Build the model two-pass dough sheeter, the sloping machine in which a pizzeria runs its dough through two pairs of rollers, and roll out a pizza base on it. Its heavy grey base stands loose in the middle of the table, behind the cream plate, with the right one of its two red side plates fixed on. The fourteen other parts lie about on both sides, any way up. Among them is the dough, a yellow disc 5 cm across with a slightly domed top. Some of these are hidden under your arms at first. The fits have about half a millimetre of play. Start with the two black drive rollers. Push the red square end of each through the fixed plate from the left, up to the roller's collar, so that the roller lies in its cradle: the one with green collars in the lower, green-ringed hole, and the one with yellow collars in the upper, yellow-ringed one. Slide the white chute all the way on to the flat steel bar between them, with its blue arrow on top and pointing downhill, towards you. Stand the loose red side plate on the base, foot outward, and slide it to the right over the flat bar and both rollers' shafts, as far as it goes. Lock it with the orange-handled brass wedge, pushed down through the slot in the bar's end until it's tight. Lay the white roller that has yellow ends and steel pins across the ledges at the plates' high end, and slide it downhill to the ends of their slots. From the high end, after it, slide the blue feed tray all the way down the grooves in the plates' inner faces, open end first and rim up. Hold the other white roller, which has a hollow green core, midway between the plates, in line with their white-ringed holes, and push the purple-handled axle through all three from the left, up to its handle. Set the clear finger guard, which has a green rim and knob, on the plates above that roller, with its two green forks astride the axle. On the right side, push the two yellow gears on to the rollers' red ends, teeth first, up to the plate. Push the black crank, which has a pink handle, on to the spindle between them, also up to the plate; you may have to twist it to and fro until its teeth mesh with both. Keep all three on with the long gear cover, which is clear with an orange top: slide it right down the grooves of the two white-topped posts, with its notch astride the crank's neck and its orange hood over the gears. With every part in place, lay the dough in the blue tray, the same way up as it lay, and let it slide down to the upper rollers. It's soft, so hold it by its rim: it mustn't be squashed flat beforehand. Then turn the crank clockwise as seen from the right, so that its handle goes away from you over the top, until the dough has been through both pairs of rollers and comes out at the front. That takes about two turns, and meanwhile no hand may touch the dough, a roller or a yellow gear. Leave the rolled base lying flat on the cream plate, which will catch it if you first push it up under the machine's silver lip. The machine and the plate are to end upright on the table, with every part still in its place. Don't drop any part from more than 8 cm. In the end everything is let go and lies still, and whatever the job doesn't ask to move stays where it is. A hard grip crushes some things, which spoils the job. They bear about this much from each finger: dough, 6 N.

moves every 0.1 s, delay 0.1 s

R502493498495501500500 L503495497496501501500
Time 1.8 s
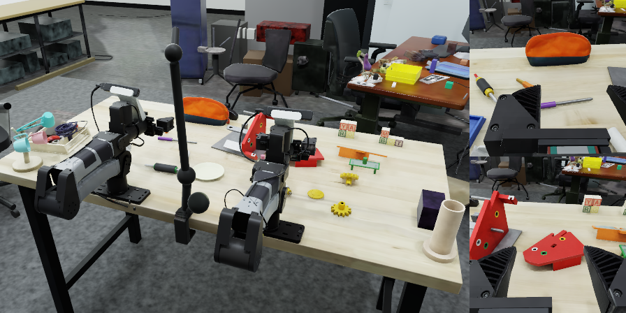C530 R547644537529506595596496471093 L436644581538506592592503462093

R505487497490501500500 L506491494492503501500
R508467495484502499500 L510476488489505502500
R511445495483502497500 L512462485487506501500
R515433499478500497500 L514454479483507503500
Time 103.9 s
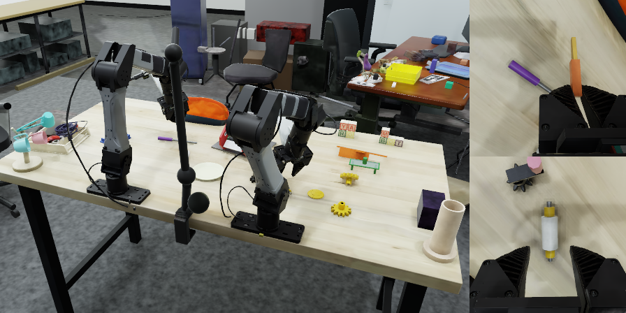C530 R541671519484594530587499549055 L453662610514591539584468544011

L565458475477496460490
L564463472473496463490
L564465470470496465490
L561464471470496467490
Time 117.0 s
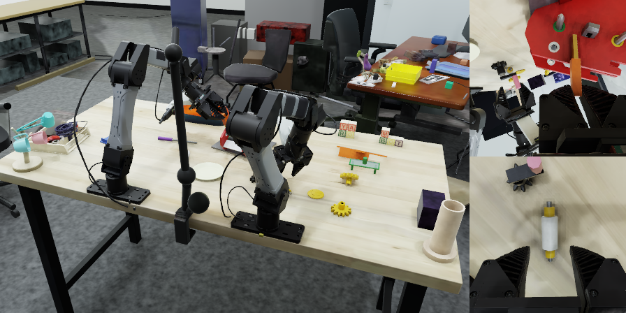C530 R541671519484594530587499549055 L495651589576562480550465579011

L504491513503499500490
L504492513503499500490
L504492513504499500490
L504491512504499499490
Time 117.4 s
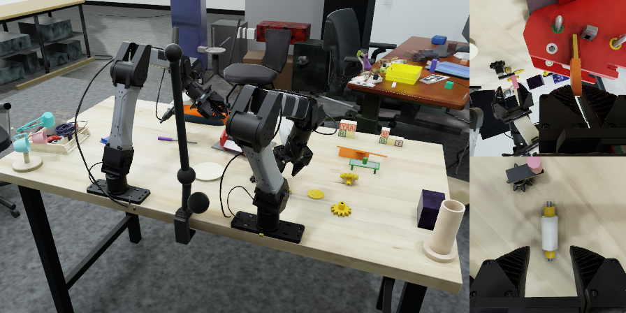C530 R541671519484594530587499549055 L495652590575562479550466580011

L503491510504499499490
L502490509504499499490
L502490509504499499490
L502490509504499499490
L502490510505499499490
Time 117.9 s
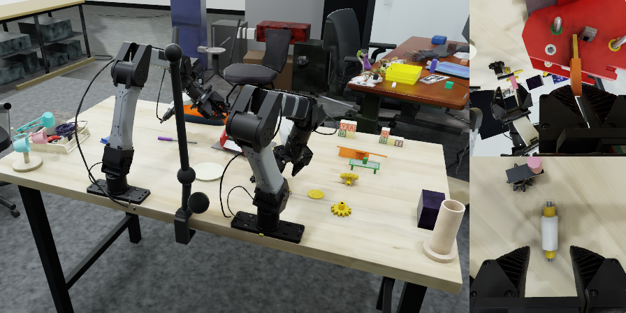C530 R541671519484594530587499549055 L496652591575562479549467580011

L502491508504499499490
L501492507504500499490
L500493506503500499490
L500494506503500499490
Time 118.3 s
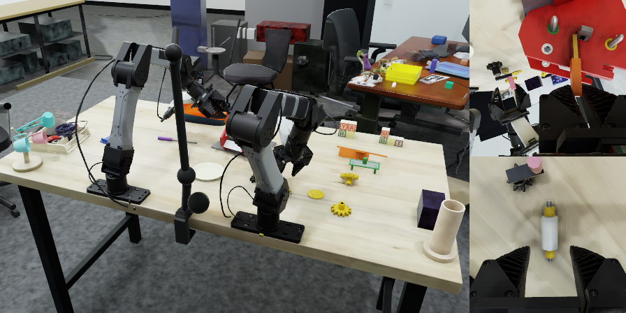C530 R541671519484594530587499549055 L496651591575563480549467580011

L500494505503500499490
L500494505503500499490
L498495503501500499490
L496497501499500500490
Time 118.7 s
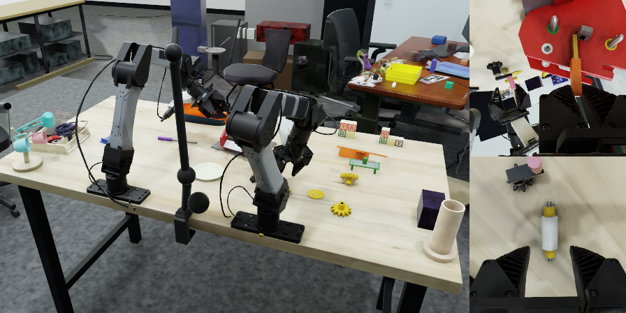C530 R541671519484594530587499549055 L496650592575563480549466580011

L494497500
L490503497496499501490
L488504497495499501490
L486503497495499502490
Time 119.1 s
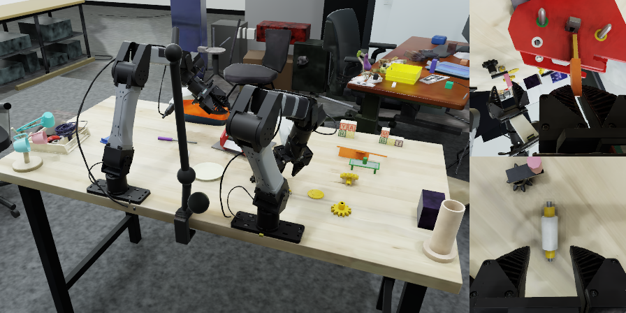C530 R541671519484594530587499549055 L497647593577561481549463579011

L488502498496499502490
L490503501497498502490
L492504502498498502490
L492504502497498502490
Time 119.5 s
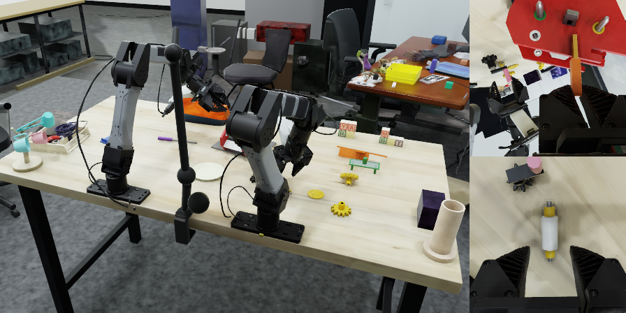C530 R541671519484594530587499549055 L497644593578560480549461578011

L492503502497498502490
L493503502497498502490
L493505502497498502490
L493506502497497502490
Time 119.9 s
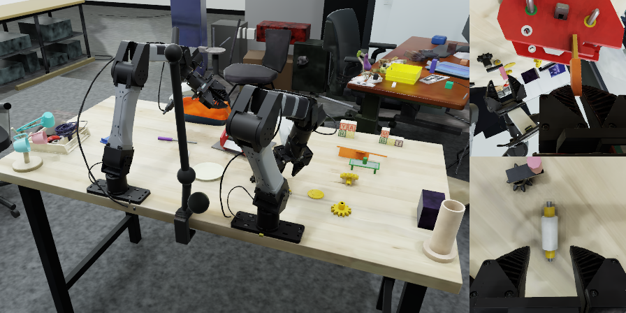C530 R541671519484594530587499549055 L498641594579559482549459577011

L493511500496497503490
L493516499495498504490
L493519498494498505490
L493522497493498506490
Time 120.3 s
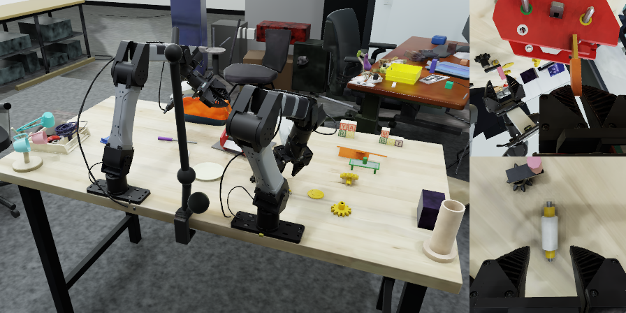C530 R541671519484594530587499549055 L498641595579558482548458577011

L493525496493498506490
L494527496493498507490
L494529495492498507490
L494531494492498508490
L494530494492498508490
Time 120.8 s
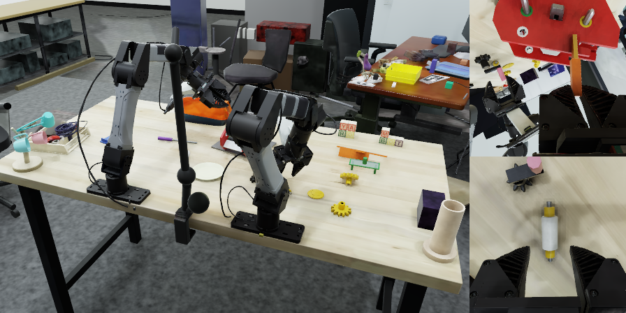C530 R541671519484594530587499549055 L498642595579558482548458577011

L493529493492498507490
L493527493492498507490
L493527493492498507490
L493527493492498507490
L493527493492498507490
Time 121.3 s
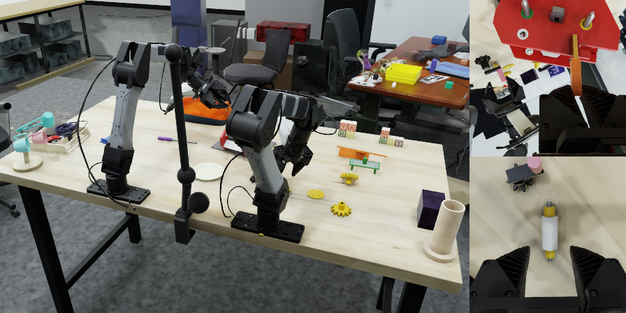C530 R541671519484594530587499549055 L498643595579559482549459577011

L493525493493498507490
L495517495495498505490
L496508497498498504490
L497503499
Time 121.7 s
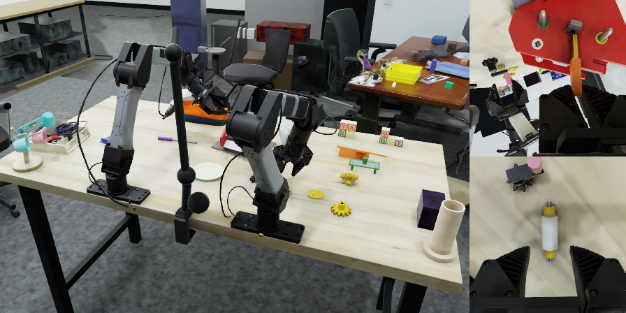C530 R541671519484594530587499549055 L497649593576561479550466580011

L498500501
L498498501
L498498502
L498498502
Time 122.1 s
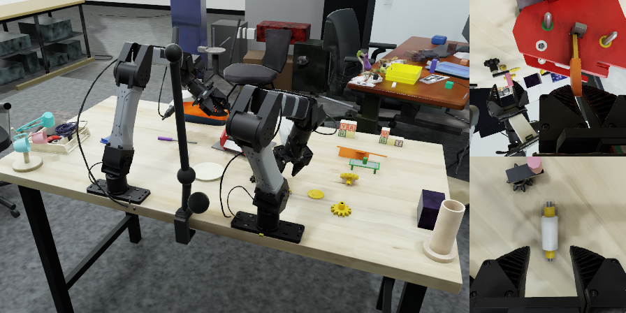C530 R541671519484594530587499549055 L497649593576562479550467580011

L498498502
L498498502
L498497501
L499497501
L499497501
L499497501
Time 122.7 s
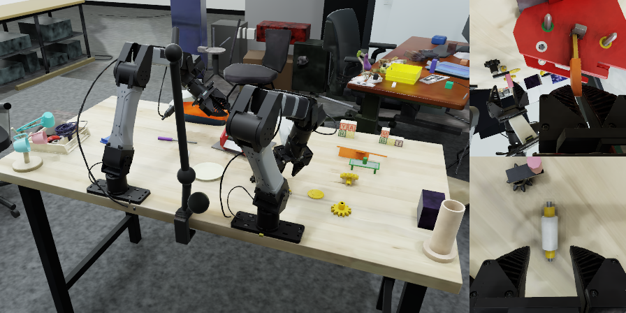C530 R541671519484594530587499549055 L497650593575562479550467580011

L499497501
L499497501
L499497501
L499497501
L500497500
L500498500
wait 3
